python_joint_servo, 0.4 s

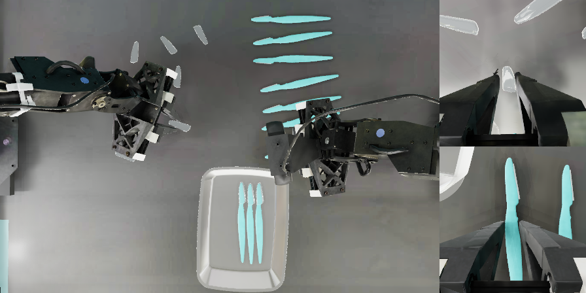R joints -2 1 45 10 24 -20, -6 -127 39, -6 34 -94, 99 17 -1, 9. L joints 14 6 40 -30 27 -121, 40 94 39, -14 -38 -91, 94 -35 0, 13. Camera -12 -9 870, 1 2 -100, 1 -100 -2
right.servo_j([-0.032, 0.025, 0.785, 0.183, 0.425, -0.347])
right.gripper.move(0.009)
left.servo_j([0.237, 0.109, 0.695, -0.517, 0.474, -2.110])
left.gripper.move(0.013)

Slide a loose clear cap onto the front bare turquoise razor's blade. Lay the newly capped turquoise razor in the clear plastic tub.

right.servo_j([-0.058, 0.067, 0.719, 0.175, 0.435, -0.331])
right.gripper.move(0.000)
left.servo_j([0.221, 0.091, 0.714, -0.468, 0.442, -2.246])
left.gripper.move(0.000)
